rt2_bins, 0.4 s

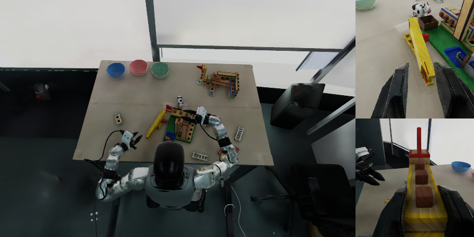R 332 -45 249, 23 97 2, 97 -23 2, 31. L 256 198 132, 79 -54 -30, -57 -82 1, 27. Camera -180 -18 1139, 48 0 -88, 4 -100 2

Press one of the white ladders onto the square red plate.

0 128 128 128 126 131 128 88 128 128 128 128 128 128 167
